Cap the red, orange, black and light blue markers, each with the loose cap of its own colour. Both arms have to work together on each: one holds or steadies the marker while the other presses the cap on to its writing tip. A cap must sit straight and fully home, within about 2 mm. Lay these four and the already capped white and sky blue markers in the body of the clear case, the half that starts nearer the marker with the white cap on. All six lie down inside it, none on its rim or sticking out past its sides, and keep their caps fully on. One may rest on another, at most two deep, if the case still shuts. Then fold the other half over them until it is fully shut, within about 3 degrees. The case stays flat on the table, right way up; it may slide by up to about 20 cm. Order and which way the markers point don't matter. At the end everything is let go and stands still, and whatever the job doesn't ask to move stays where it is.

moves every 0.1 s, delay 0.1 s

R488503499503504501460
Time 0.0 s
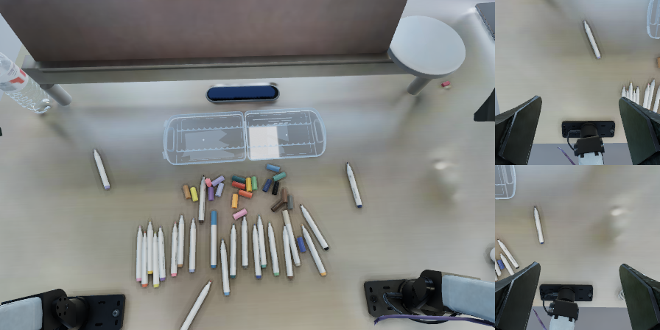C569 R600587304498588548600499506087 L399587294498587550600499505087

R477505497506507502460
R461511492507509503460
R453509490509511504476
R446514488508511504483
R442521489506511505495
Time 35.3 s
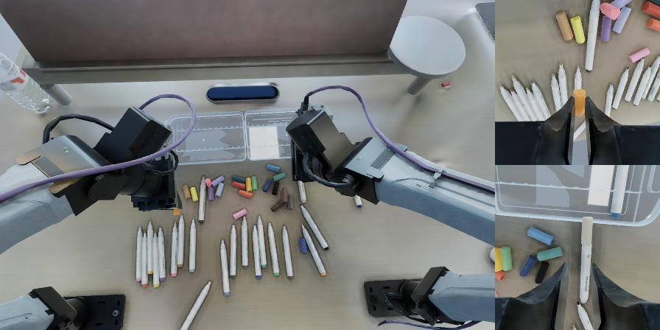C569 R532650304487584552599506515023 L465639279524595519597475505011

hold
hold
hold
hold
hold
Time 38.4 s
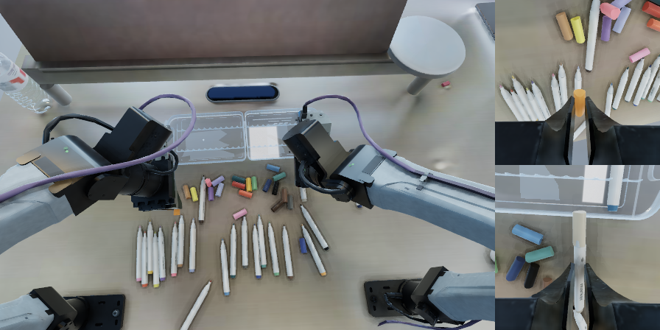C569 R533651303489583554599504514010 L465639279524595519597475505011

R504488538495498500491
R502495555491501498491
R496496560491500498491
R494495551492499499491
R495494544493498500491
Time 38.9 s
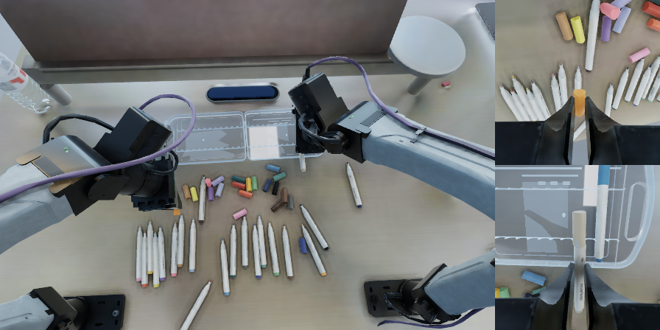C569 R533649325493586551600503508010 L465639279524595519597475505011

R496498534494498500491
R496504527495498500491
R498509513494498500491
R499511503494498500491
R500506499495498500491
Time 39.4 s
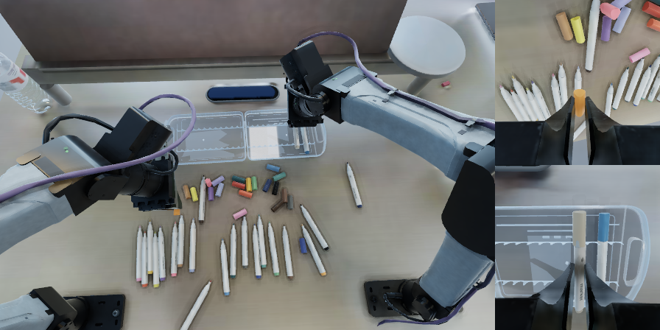C569 R532653335496588547600501507010 L465639279524595519597475505011

R500499500496498501491
R499496501497498502491
R498494502498498502491
R499495502498498502491
R499495502498498502491
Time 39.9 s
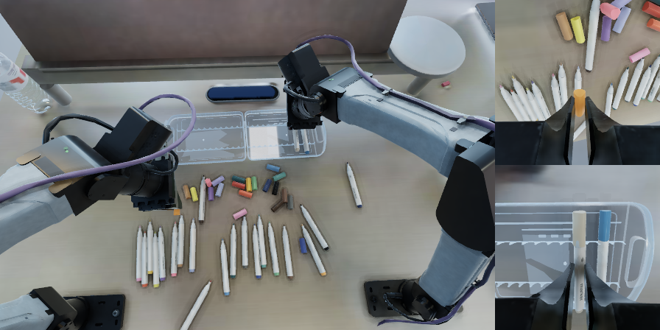C569 R532653335496589546600501507010 L465639279524595519597475505011

R499496501499498502491
hold
hold
hold
hold
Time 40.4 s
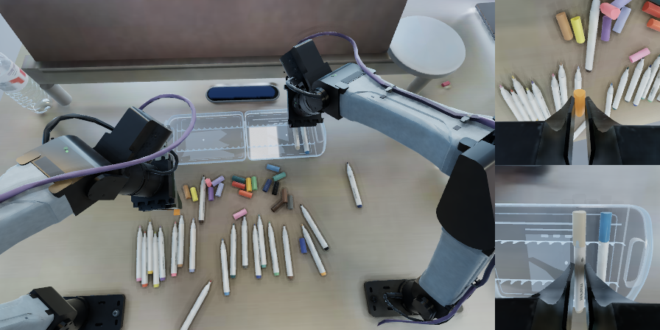C569 R532653335494589545600502509010 L465639279524595519597475505011

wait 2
R502508500498500499491
R503517499496500498491
R503519498496500497491
R502518498496500497491
R501509499
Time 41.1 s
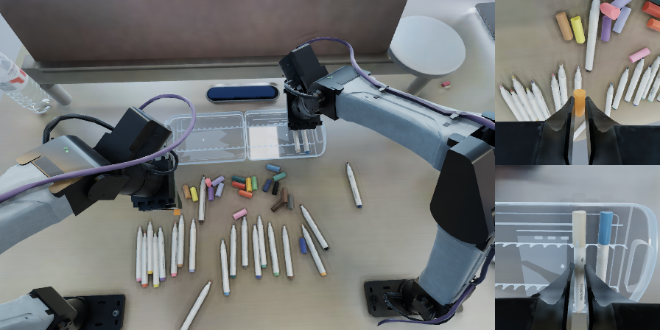C569 R533658335496591541600500509010 L465639279524595519597475505011

R500503500
hold
hold
R499500501500500500515
R499500501501501500515
R498484502504501502512
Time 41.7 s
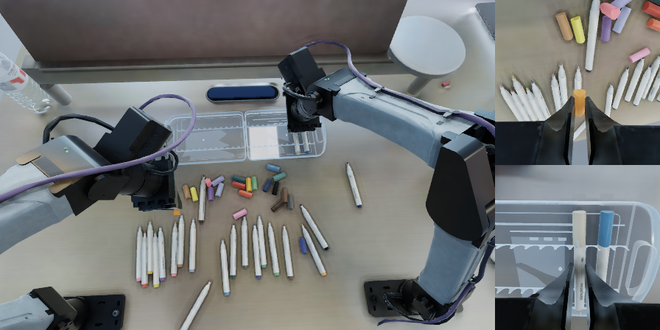C569 R533658334497591540600500509023 L465639279524595519597475505011

R498468503507500504500
R496447500513500509500
R494427496519499513500
R495434476518497514500
R494452461516495513500
